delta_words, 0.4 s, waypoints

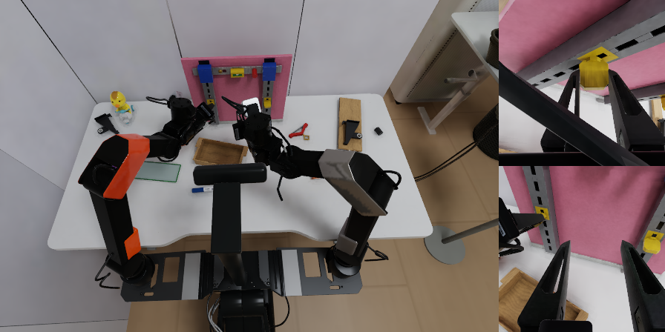R -18 580 511, -26 20 94, 96 -5 28, 42. L -145 666 609, 34 34 87, 69 -73 2, 24. Camera 806, -1 87 49, 100 1 0

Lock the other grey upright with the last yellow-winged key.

R right 0 tipaway 0 open 1 L right 2 up 2 tipleft 13 close 12
